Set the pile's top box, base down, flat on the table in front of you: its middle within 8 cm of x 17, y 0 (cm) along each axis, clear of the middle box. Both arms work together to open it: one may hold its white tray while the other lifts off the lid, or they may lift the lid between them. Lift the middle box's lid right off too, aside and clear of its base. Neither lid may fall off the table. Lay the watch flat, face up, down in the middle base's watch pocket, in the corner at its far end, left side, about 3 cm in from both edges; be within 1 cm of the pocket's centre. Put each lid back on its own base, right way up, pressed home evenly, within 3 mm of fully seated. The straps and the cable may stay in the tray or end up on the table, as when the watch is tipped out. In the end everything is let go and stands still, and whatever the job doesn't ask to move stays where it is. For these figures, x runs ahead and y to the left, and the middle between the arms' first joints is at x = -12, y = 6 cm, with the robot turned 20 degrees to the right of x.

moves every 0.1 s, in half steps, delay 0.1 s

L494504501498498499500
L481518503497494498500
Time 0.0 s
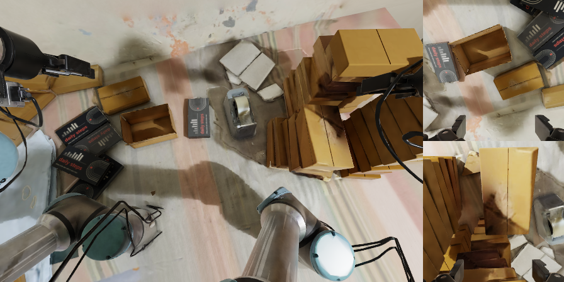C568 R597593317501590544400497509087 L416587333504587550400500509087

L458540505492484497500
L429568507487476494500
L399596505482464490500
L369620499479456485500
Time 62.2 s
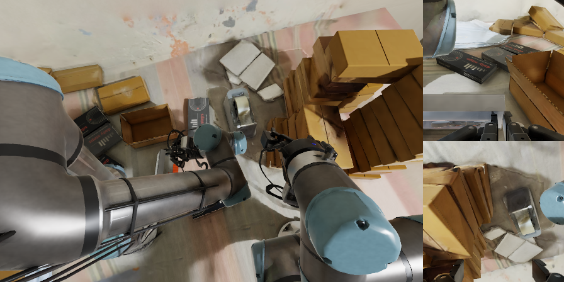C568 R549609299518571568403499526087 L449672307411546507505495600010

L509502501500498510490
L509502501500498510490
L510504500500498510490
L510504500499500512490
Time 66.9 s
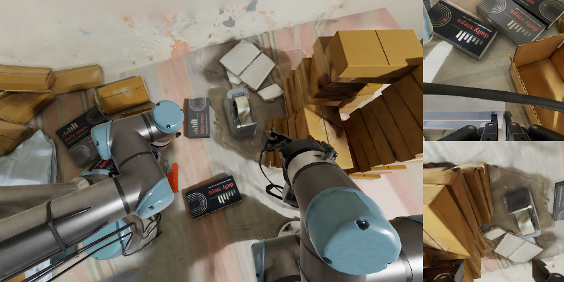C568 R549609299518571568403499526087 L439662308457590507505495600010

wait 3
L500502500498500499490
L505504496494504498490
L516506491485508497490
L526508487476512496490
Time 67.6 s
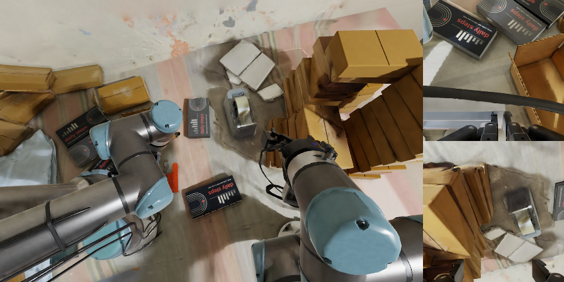C568 R549609299518571568403499526087 L439662308458590506505496600010

L540510481467518494490
L555512477458522490490
L567514474450528487490
L580516473442532482490
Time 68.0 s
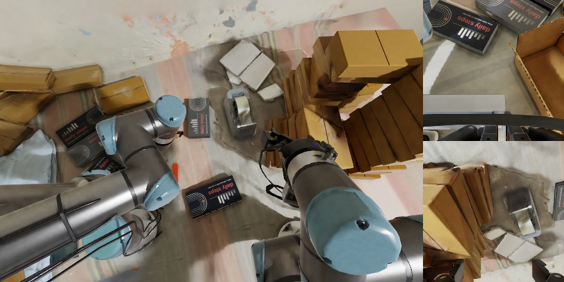C568 R549609299518571568403499526087 L443663305460592497512508599010

L591518471437536475490
L603520474434538469490
L614522477431540462490
L623524481430540454490
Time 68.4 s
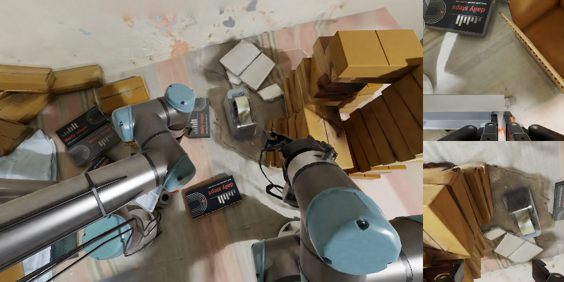C568 R549609299518571568403499526087 L453666302466592479527531591010

L630526488432540448490
L637526495432540440490
L640526505436538434490
L643528514440536429490
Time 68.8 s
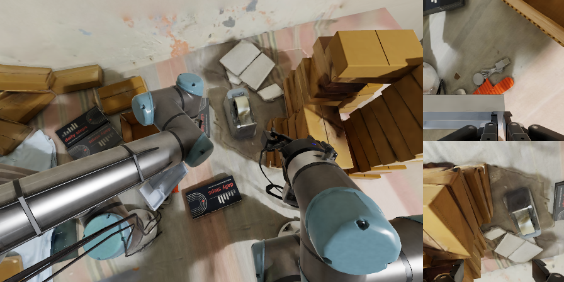C568 R549609299518571568403499526087 L468669300479588457550548573010

L642528523445532425490
L641530532452528422490
L635530540457524421490
L626530546464520422490
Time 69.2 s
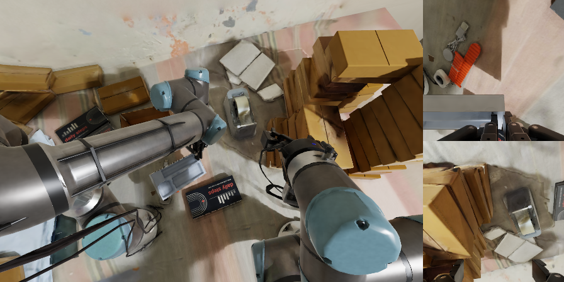C568 R549609299518571568403499526087 L485672301497578438573544553010

L618530551470518423490
L607528553475514427490
L594528553482510431490
L581524552486506439490
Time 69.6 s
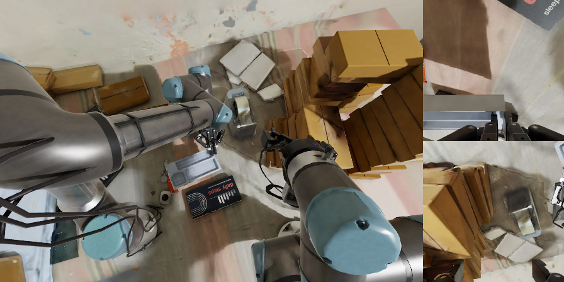C568 R549609299518571568403499526087 L499675307515567427588525541010

L567522547489504449490
L553518539493502458490
L540514530495502469490
L525510520497500481490
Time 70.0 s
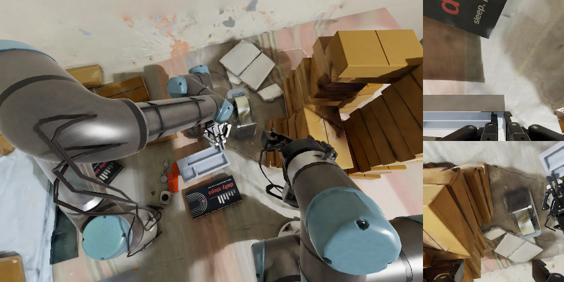C568 R549609299518571568403499526087 L508678312528558423592507538010

L515506513498500489490
L507504507
L504502505
L503500502
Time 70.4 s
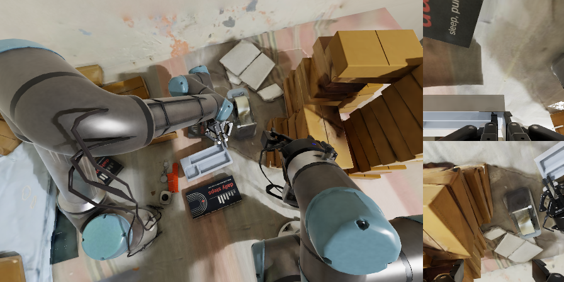C568 R549609299518571568403499526087 L510679314531555423592501538010

hold
L502508501
L502514501
L502518501
L502522501
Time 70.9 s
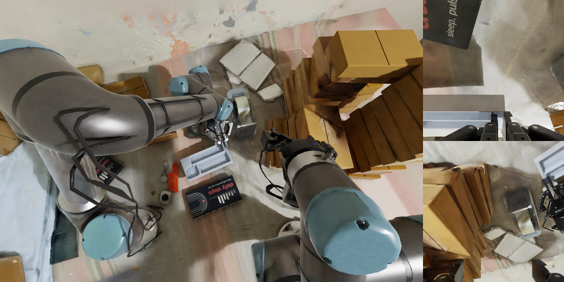C568 R549609299518571568403499526087 L510679314532555423592501538010

L500522500
L500522500
L500520500
L500518500
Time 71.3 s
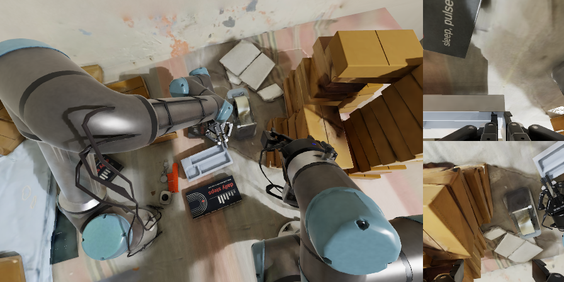C568 R549609299518571568403499526087 L510682314532555423592501538010

L500516500
L500514500
L500514500
L500512500
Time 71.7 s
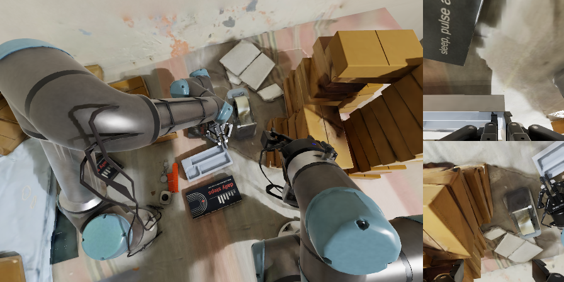C568 R549609299518571568403499526087 L510684314532555423592501538010

L500512500
L500512500
L500510500
L500510500
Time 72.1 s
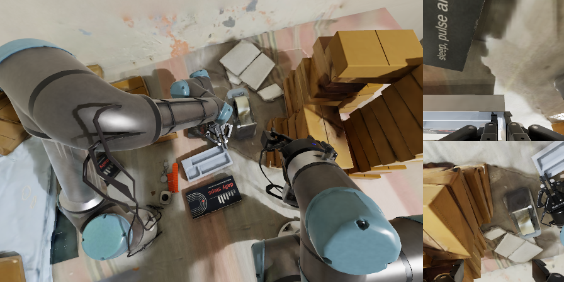C568 R549609299518571568403499526087 L510685314532555423592501538010

L500510500
L500510500
L500510500
L500510500
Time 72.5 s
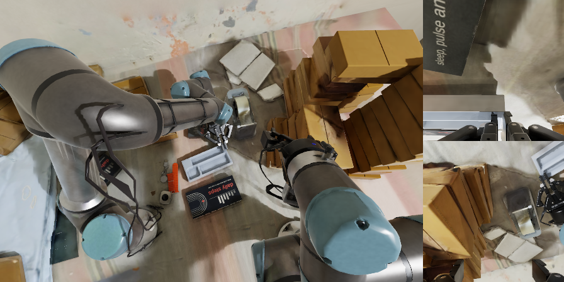C568 R549609299518571568403499526087 L510686314532555423592501538010

L500510500
L500510500
L500510500
L500508500
